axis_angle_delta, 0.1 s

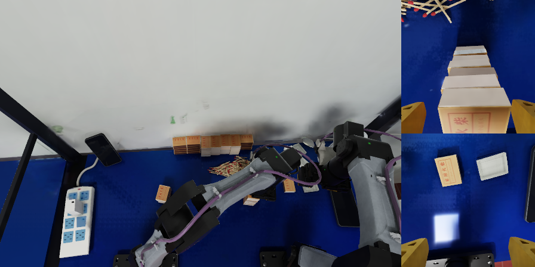R 212 -296 154, -1 0 -100, -17 -99 0, 65. L 207 -115 85, -2 2 -100, -18 -98 -1, 68. Camera 23 53 846, 47 0 -88, -2 -100 -1

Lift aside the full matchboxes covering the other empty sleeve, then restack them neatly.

right position: 0.0 0.0 0.0; rotation: -0.30 0.29 0.91 0.1; gripper: 6.6
left position: 0.3 -0.4 -1.5; rotation: -0.75 -0.66 0.00 1.3; gripper: 6.8
